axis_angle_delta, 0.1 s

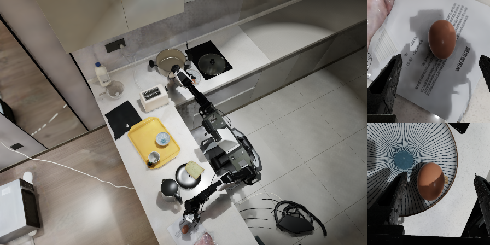R -28 -631 91, -70 -8 -71, -44 83 34, 72. L 553 442 79, 56 46 -69, 62 -79 -2, 81. Camera 670 590 1865, -21 -42 -88, -89 45 0

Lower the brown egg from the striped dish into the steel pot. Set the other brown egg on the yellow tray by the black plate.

right position: 0.6 0.0 0.0; rotation: 0.96 0.17 0.22 0.5; gripper: 7.3
left position: 0.9 0.0 -0.2; rotation: -0.08 -0.88 0.48 0.9; gripper: 8.0
